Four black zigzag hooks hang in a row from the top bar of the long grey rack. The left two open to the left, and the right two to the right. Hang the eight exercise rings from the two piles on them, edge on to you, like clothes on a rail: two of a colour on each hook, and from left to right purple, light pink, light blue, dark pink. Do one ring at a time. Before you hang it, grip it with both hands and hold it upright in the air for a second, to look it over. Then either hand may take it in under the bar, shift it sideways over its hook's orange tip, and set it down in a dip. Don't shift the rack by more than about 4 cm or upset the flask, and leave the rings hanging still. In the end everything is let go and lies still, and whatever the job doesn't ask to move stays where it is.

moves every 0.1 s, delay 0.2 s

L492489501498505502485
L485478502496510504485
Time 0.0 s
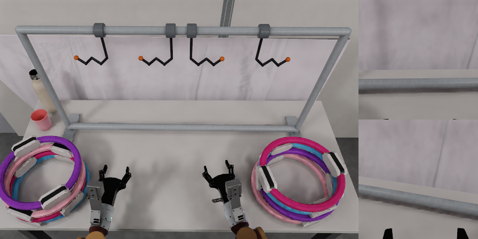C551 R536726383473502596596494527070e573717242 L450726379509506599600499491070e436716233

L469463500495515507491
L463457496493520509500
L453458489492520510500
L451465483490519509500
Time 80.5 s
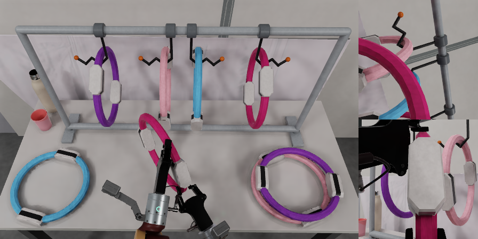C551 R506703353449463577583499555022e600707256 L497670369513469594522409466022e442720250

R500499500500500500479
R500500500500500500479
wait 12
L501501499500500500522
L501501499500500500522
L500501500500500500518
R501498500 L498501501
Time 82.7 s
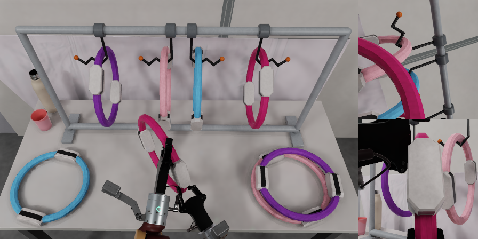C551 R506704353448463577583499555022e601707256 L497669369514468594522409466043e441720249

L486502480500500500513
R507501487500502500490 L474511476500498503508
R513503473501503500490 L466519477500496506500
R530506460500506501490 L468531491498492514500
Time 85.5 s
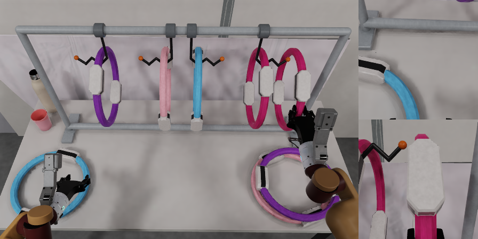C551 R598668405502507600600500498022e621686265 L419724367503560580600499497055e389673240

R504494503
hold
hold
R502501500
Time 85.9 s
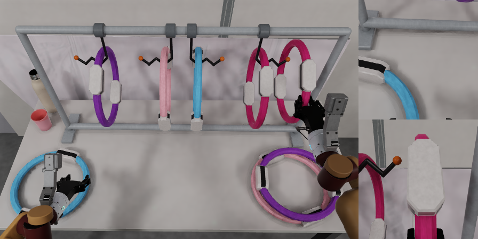C551 R599665407500509600600500500022e621684269 L419724367503560580600499497055e389673240

R502501500
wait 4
R490499501 L498512498500504501500
R479497502500501499490 L496525496499507501500
R464497503 L494530494498507501500
R456498503 L494524495499506501500
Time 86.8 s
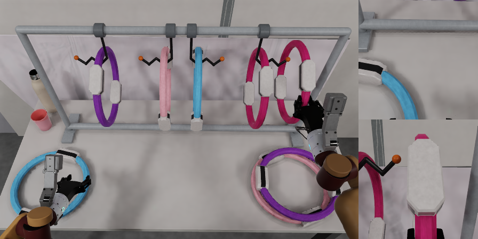C551 R597665407502510600600499498022e620685271 L419728367507560580600499492055e389673239

R464508502 L496513497499503501500
R477516501 L497505498
R491520500
R495520499
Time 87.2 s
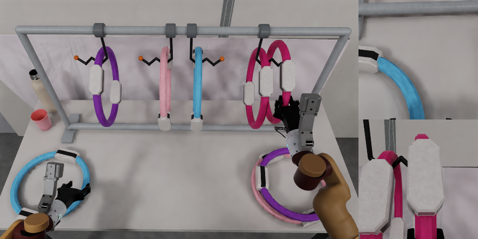C551 R584667407502508600600499498022e616689275 L418734365510561579599500487055e389672239

R499514500
R498510500
R499506500
R498503500
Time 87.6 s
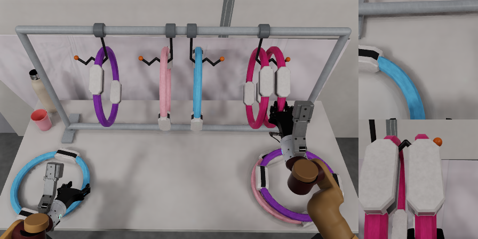C551 R583673407502509600600499498022e615691273 L418734365510561579599500487055e389671239

R499502500
R499502500
R499502500
R499502500
R499502500
R499502500
R499502500
R499502500
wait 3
R500502499500500500515 L501513502498502500500
R500501499500500500515 L501525504497503500500
R500501500500500500513 L500527506
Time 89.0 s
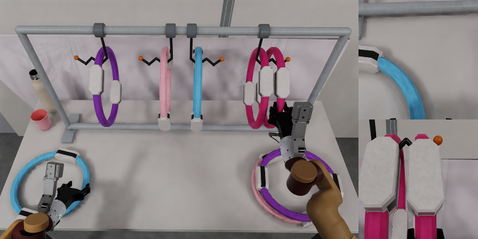C551 R583673407502508600600499498023e615691273 L418736365512562578599500485055e389672240

R501497500 L501525506
R501497500 L502519504
R501497500 L502512504
R500497490 L502504503501500500460
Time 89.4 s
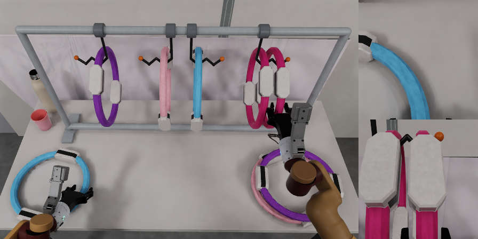C551 R583674407502509600600499499035e615691272 L418747367512563576599500484055e390676243

R499497480 L502501502501500500460
R499498469 L501499502501500499460
R499499463 L501499501500500499476
R499499468499500499521 L501499501500500500478
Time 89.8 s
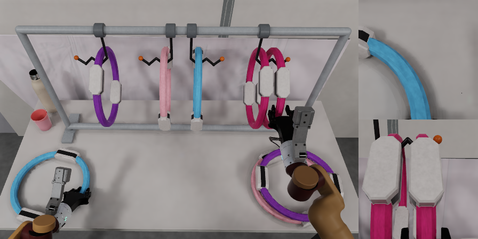C551 R582672400501508600600500499035e618690267 L418748367512563577599501484022e390678244

R499501474499500499521 L501499501500500500478
R501501486500500500514 L501499501500500500478
R501503495
R501502500
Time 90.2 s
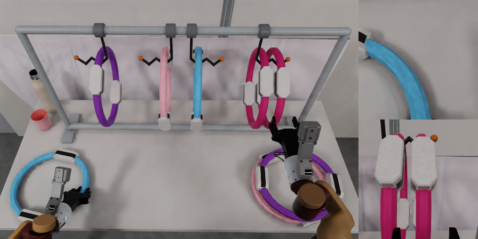C551 R582671390501508600600499499055e621687259 L418748368512563577599500484022e390678244

hold
hold
R490506498501498500500 L500485500
R481511496503497501500 L500471500
R467519492505494502500 L518462502507499495490
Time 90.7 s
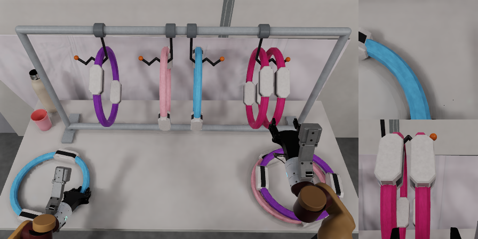C551 R582672390501507600600499499056e621687257 L419746367513563576599499484022e390678243

R459523489507492502500 L538462502513498490490
R456526485506492502500 L552467497516499486490
R457527483505493502500 L554467496517499485490
R457524481506492502500 L554469491515499484490
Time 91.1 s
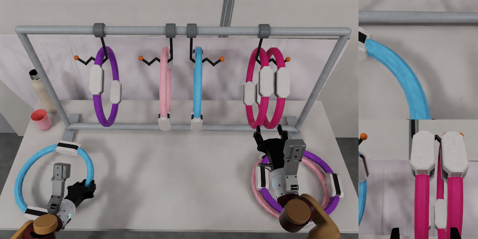C551 R567678385491496600600500509056e618691254 L431730369517548586598491485022e392679239

R458524479506492503500 L554468489515500484490
R460524477505492502500 L551466487515501484490
R460523476505492502500 L550465485515501483490e526529484
R461522475505492502500 L549462483515502481490e529529483
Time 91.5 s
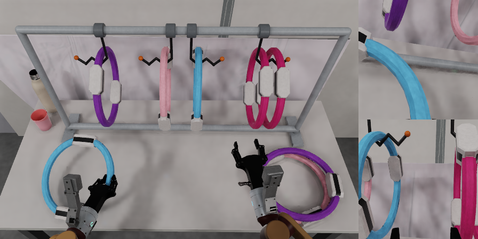C551 R550686376480485597598501520056e613696250 L453717366524522594595473482022e400690234

R461522474504492502500 L549463480513503479490
R462520473504493502500e483512487 L546463482512503477490
R462519472505493502500e482513487 L546463485511504475490
R463520471505492503500 L543460491510505475490
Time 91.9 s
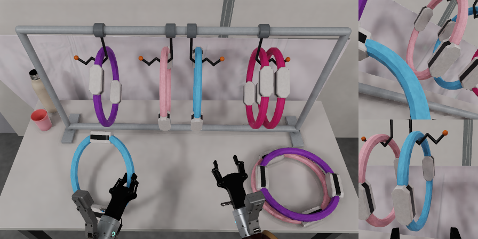C551 R535692365470476592595501531056e608700246 L472702360529494596583452472022e412701230

R464520471505492502500 L539460496509505474490
R464519470505493501500 L534457501509506474490
R464518469504492502500 L532456503508507474490
R470515474503493502500 L525460504507506478490
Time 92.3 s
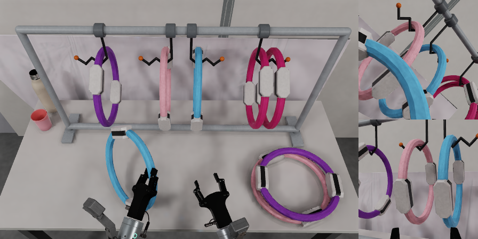C551 R520698352461466586591500542056e602704242 L489685358529469591558430458022e425712232

R475513478503495501500 L521466505505505482490
R482509484502496501500 L514475504504503487490
R488508489501497501500 L510481502503502490490
R494504494 L504491501501501495490
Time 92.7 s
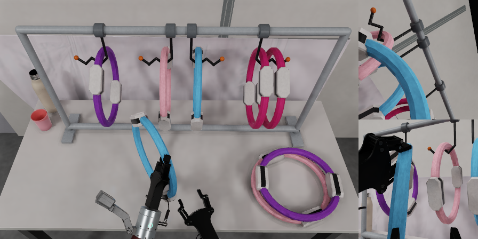C551 R510703342455462580587500549056e598707240 L497671361525454586535422448022e436718239

R497502498 L501496500
hold
L500498499
hold
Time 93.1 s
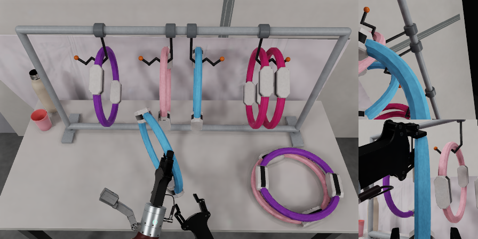C551 R509704341454461579586500550056e597707240 L498669361524453585531421447022e439719240

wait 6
R495494509498500499500
R490488518497500499500
R489482521
R489484521
R492489516
